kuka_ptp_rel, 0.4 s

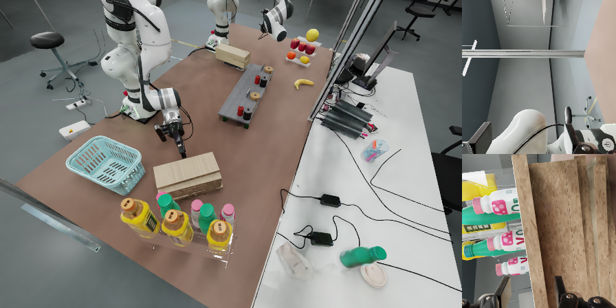R joints 6 18 -16 -160 -146 104 -82, 462 -752 135, 73 -67 -13, -2 17 -98, 48. L joints -52 33 25 -95 25 44 -57, 362 456 352, -68 73 -5, 3 -3 -100, 74. Camera 857 -1146 874, -21 55 -81, 89 44 7

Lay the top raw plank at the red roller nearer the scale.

R: PTP_REL {A1 -0.86, A2 4.89, A3 -1.89, A4 5.17, A5 -2.69, A6 -0.50, A7 -3.81}
R: GRIP(48.2)
